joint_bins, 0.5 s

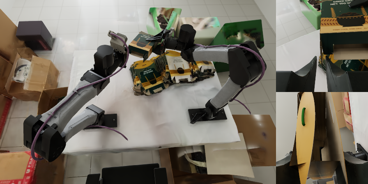R joints 27 99 54 35 -41 97, 344 17 221, 37 92 -14, -27 -3 -96, 47. L joints -32 49 33 4 -1 -1, 282 138 222, 84 -49 -22, -50 -86 2, 15. Camera -176 132 776, 41 -7 -91, -8 -100 4

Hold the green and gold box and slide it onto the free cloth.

128 127 127 128 131 124 120 130 89 134 85 129 109 46
